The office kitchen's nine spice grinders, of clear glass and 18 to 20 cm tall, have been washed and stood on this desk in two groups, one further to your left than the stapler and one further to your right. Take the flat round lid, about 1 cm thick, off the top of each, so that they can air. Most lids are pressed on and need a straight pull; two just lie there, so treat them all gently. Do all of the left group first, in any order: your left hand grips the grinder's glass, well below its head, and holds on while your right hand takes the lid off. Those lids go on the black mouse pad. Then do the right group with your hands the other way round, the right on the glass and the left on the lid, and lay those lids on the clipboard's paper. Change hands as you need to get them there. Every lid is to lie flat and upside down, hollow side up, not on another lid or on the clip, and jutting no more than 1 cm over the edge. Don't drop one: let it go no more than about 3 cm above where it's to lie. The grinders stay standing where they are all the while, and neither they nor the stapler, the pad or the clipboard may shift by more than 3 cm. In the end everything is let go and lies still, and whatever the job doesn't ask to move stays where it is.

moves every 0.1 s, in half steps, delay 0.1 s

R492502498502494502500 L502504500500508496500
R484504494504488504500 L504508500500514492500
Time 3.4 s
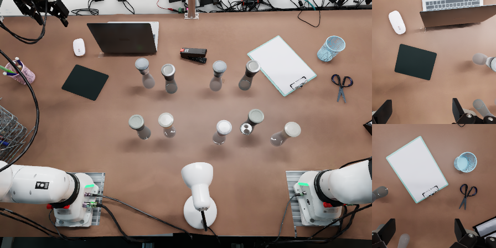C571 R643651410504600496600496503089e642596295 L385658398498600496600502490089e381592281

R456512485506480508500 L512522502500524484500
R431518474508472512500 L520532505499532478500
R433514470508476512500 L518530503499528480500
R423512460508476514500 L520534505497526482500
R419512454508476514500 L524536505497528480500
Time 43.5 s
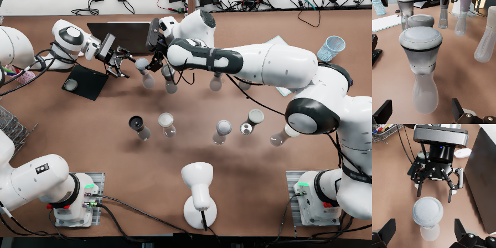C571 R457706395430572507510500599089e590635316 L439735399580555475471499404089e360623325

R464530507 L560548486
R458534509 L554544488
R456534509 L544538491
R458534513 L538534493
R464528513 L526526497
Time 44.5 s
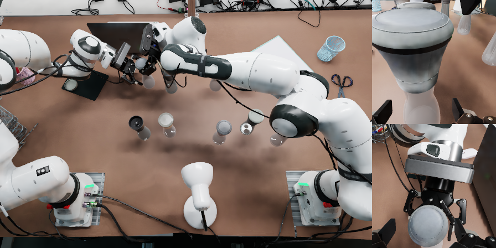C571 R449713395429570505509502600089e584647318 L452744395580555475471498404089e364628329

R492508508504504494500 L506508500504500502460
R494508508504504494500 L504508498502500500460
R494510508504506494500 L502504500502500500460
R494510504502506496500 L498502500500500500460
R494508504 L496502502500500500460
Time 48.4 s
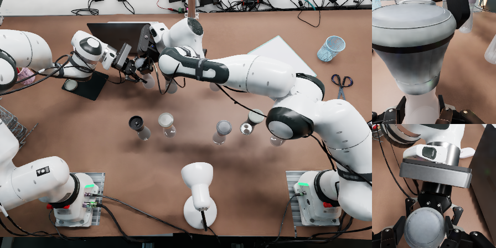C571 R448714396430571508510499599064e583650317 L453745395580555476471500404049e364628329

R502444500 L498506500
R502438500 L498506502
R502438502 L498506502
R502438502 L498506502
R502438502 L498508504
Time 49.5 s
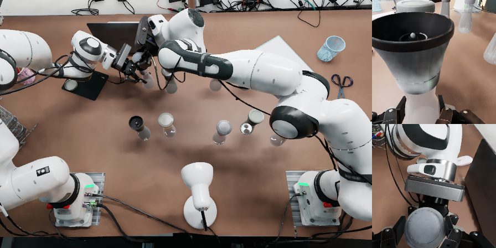C571 R447702396429570508510499599064e584646317 L453745395580555476471500404049e364628329

R504540500 L500506504
R500536500 L500506504
R494520502 L500506504
R490504504 L500506504
R488494506 L500506504
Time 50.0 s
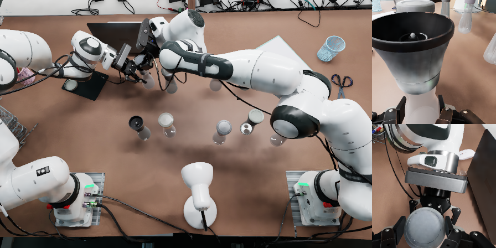C571 R449707396432573506510501599064e584645317 L453745395580555476471500404049e364628329

R488490506 L500506504
R488492504 L500506504
R490494502 L500506504
R492498502 L500506504
R496500502 L500506504
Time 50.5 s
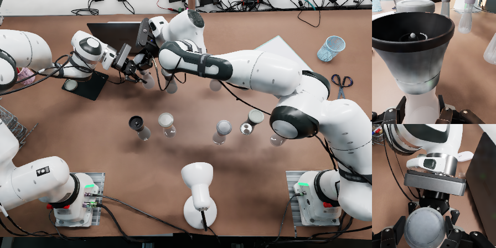C571 R448706396431572508511500599064e584646316 L453745395580555476471500404049e364628329

L500506504
L500506504
L500506504
L500506504
L500506504
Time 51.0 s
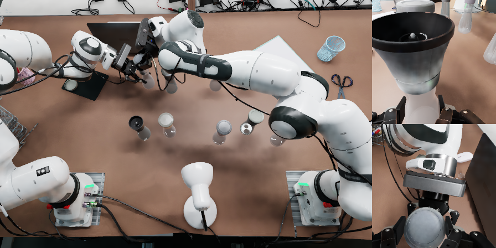C571 R448706396430571508511500599064e584647317 L453745395580555476471500404049e364628329

R500496498 L500506504500498502540
R500492498500500502490 L500506504500498502540
R500488498 L482494507500498502540
R500486498502498504490 L468480513500500502533
R498478496504494506490 L455454519500500500521
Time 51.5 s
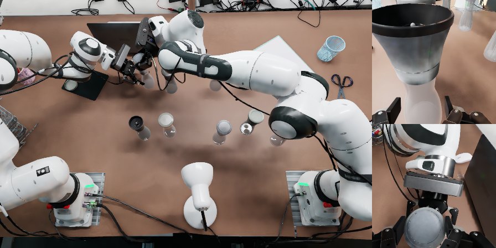C571 R448706397430571509511499599064e584647317 L451746395579556476472499404074e364628329

R496472494506490508490 L443430522500502498509
R498472492506488508490 L445426518
R496470492510484512490 L444414510494504494500
R494466492511480518490 L444406504488506492500
R496470490511480518490 L454412501486506492500
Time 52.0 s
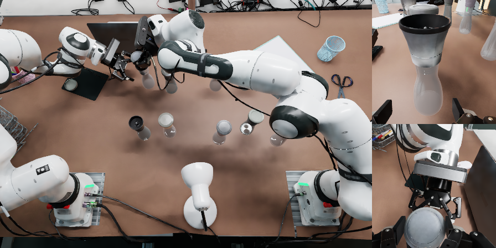C571 R445702397426567509507495600064e584647317 L441740400582552477473499404089e360627327

R494476488513478520490 L458410497476504485500
R488480484517474523490 L462408493469502481500
R485482480519472525490 L470408487461502475500
R483484479521472527490 L476412489459500471500
R485484480521472527490 L488420492457500467500
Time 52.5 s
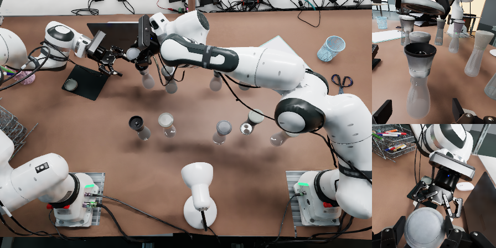C571 R442697396417555505495484599064e587647320 L431727398587539468470488405089e354627326

R485482480519474525490 L496422496455498463500
R485478478519474525490 L502422498455498461500
R485472476519474527490 L504420498455498461500
R483468473519476529490 L504418500455498461500
R483466473519476529490 L504414500455500461500
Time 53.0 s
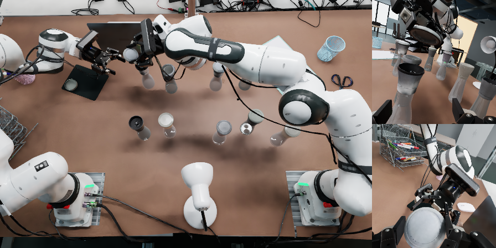C571 R440695394410543498483470594064e590651324 L429717393592511462466471410089e348635328

R485468474519476531490 L502412500455500461500
R485468472519476531490 L502410500455502461500
R485466468517476533490 L502410500457502461500
R487466466517474533490 L500410500457504459500
R487464464517474535490 L500410500457504459500
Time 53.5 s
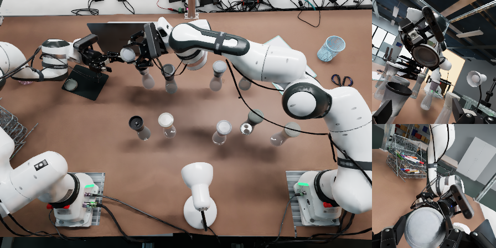C571 R438692392405529491478456587064e592655328 L429708391591481463459457420089e343644330

R489462464519476535490 L502412500457506459500
R491466470513482528490 L500426502467504469500
R491466470511484524490 L504430500471504473500
R491466468511484522490 L504430500475504475500
R491464468511484522490 L504426498477506477500
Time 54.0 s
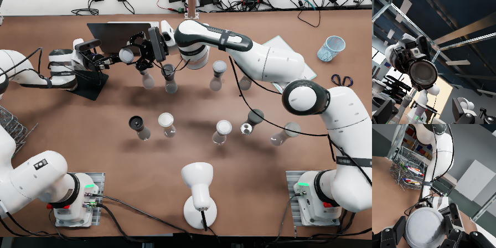C571 R437690390403516483477444580064e593661330 L429702390584456469449450430089e340651331

R491466470507486520490 L504432498481506481500
R493468472505486518490 L506436498482504483500
R495468474506488516490 L506438498484504484500
R495468474506488516490 L506438496484504484500
R493468474508488514490 L508438496484504484500
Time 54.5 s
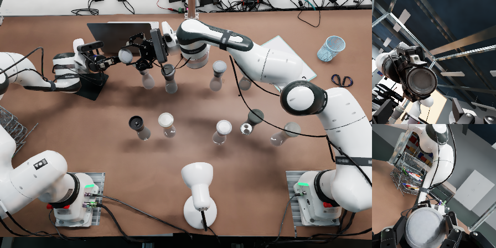C571 R437690389403511480477440577064e593664330 L431698389581448472445449434089e340653331

R493468472506490514490 L506442498486504486500
R493470474506492512490 L502448498490504490500
R491472472504492510490 L498450500492504492500
R491472472504492510490 L494452504492504492500
R491472472502492508490 L494452504494504492500
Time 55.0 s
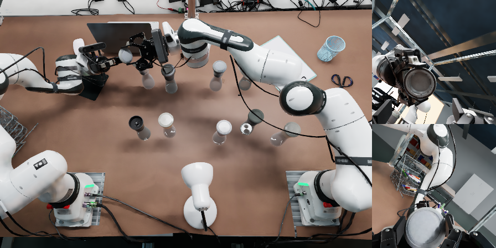C571 R436689388403508478478438575064e592665330 L432697388579445474443448436089e339653330

R493476478502494508490 L496452504494504492500
R496484486500496504490 L498460502496502494500
R498494492 L498476500
R500500496 L500490498
hold
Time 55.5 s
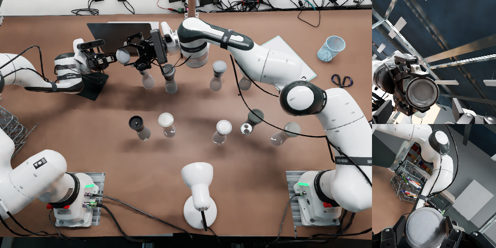C571 R435686386403505475478437574064e592665330 L432691389577442474440449438089e338652330

hold
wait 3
L514494498
L528486495
L544476489
L559468484
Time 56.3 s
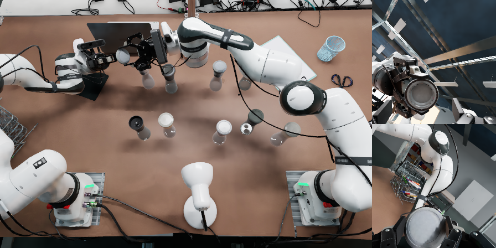C571 R435685386403505475478437574064e592665330 L433689389576440475440449438089e338652329

L559470480
L555472480502500506500
L541482481504500508500
L530490485506500508500
L520496491506498508500
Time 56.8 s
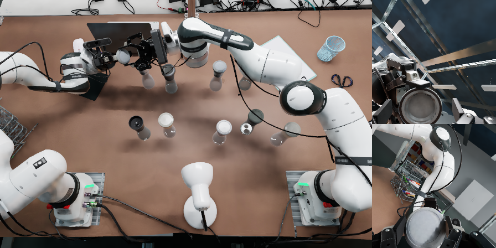C571 R436686386403505475478437574064e592665330 L441684387575439475438449440089e339650329

L514500494506498508500
L512502494506498506500
L512502494506498506500
L512502494506498506460
L512502494506498506460
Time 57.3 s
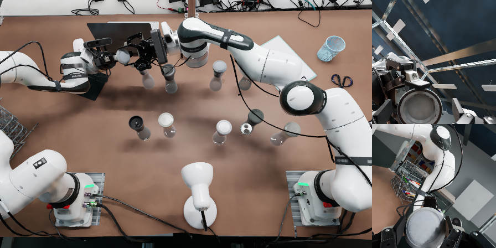C571 R436686386403505475478437574064e592665330 L442683386575439475439448440089e340648329

L510502494506498506460
L508502494506498506460
L506502494504500504460
L506502494504500502460
L506502496502500500460
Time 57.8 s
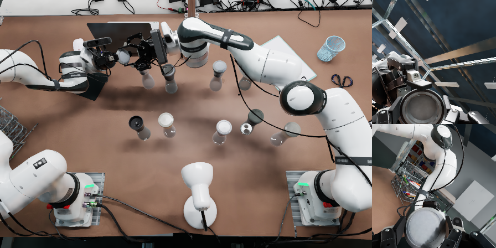C571 R436686385403505475477437574064e592665330 L442683386577442475441448439064e340646329

L506502496
L506502496
L504500494
L504500494
R500498502500502500526 L504500496
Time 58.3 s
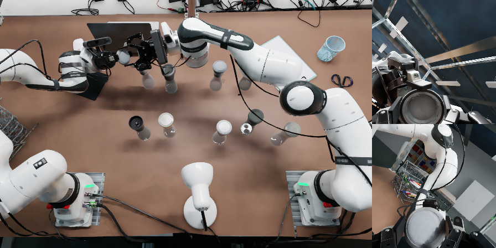C571 R436686385403506475477437574064e592665330 L442684386578442475441448438064e341645329

R500498502500502500526 L504498496
R500498502500502500526 L504498496
R500498502500502500520 L502498496
R500496500500500500507 L492498504
R500494498 L484498510
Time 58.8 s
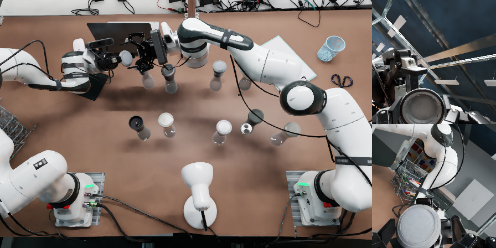C571 R436686386403506476477437574089e592665330 L445684384577442473440449438064e342645330

R500496498 L480498511
L482498511
L486498510
L492498506
L498498502
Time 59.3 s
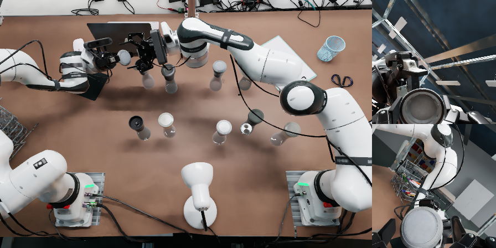C571 R435686385403506476477437574089e593664330 L443684386578442475441449437064e341645329

hold
R522498507 L486510506
R544498511 L470524511
R562496516 L447540520502500506490
R574494516502500498500 L431556524504500512490
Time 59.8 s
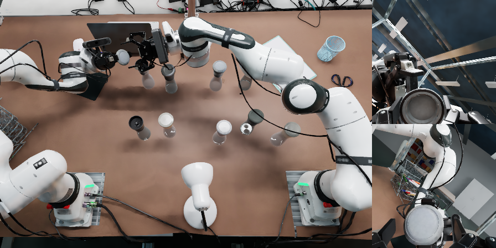C571 R438686387403506476478438575089e595663331 L441684386578442475442448438064e340646329

R568496510502500492500 L421566524505500522490
R558500504502500488500 L417570521507502532490
R536500495504500490500e545466517 L434556514507502528490
R526504495502502486500e532468509 L438554514509502538490
R520506497500502484500 L440556512509502546490
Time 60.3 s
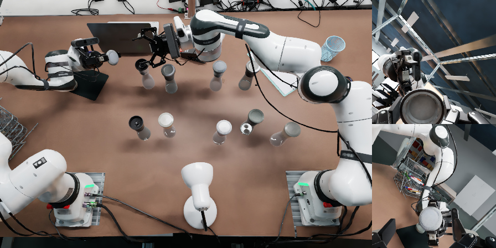C571 R448685390403509477476439576089e606656337 L427694392585453477450441436064e337646327

R514506498502502486500 L460546507509502540490
R516508500502502484500 L454546507509502546490
R516510504503502480500 L450552506508502550490
R518514507503502478500 L440560510508500556490
R516512506505502476500 L432562514510500560490
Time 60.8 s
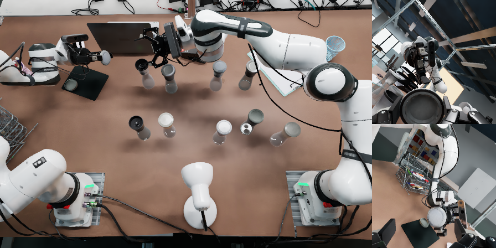C571 R451686390403516479474443578089e608652337 L417700396594475477466433434064e337639324

R512510506505502476500 L430562514510500562490
R508510506505502476500 L430562514508500562490
R504510506505502476500 L432562514508500562490
R502508504505502476500 L434564514508500562490
R500508504505502476500 L435566516508500562490
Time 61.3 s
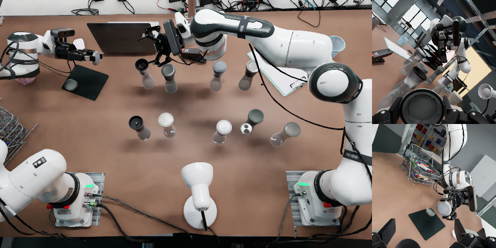C571 R454688392406527481469447579089e608647336 L404708400598509480493429430064e340629320

R500506502505502476500 L437566516508502562490
R500504502505502478500 L436564514506502562490
R500502502505502478500 L434562514506502562490
R500502502505502478500 L432560514506500562490
R500502502503500478500 L430558512506500562490
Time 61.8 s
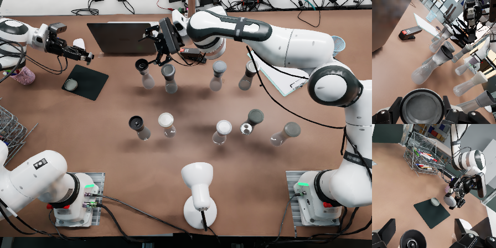C571 R455690393409538484466452581089e606643333 L392717405589543484519434427064e346622317

R500502502503500478500 L428558510506500562490
R500500502503498478500 L428556506506500562490
R498498504503500478500 L426554506506502562490
R496496504503500478500 L426552504506502562490
R494496504505500478500 L424550504506500562490
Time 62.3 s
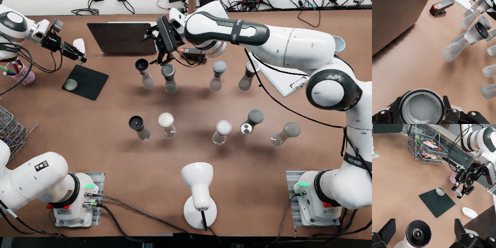C571 R457693394414549486462458583089e604639330 L379726411566574489544450425064e354616315

R494496502505498478500 L424550504506500562490
R494498502503498478500 L424550504506500560490
R494498502503500476500 L424550502506502560490
R494498504503500476500 L426558502508502560490
R494498504503500474500 L428564502508500560490
